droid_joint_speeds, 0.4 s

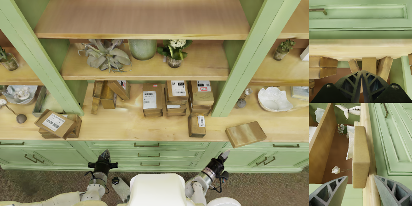R joints 59 99 -87 -97 100 -40 27, 355 -392 22, 69 -72 -4, -7 -1 -100, 43. L joints 62 -2 11 -135 131 30 -59, 347 266 72, 91 -2 -40, 2 100 1, 0. Camera -3 3 1085, 54 0 -84, -1 -100 -1

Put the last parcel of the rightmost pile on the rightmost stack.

[0.18, -0.11, 0.19, 0.20, 0.22, 0.22, 0.11, 0.26, 0.00, 0.00, 0.00, 0.00, 0.00, 0.00, 0.00, 1.00]
